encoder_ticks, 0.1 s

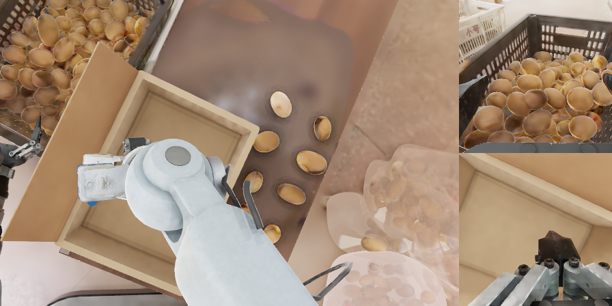R joints -89 -72 57 105 89 -17 -45, 435 -59 289, 9 28 -96, 99 2 10, 0. L joints 77 -78 -31 -114 -11 24 6, 543 207 103, 95 -16 -27, -16 -99 0, 101. Camera 437 -155 1000, 2 -12 -99, 0 -99 12
1032,1229,2695,3246,3065,1849,1540,0,2927,1166,1692,746,1928,2324,2112,101

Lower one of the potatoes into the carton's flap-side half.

1061,1282,2673,3307,2981,1904,1526,0,2927,1166,1692,746,1928,2324,2112,101
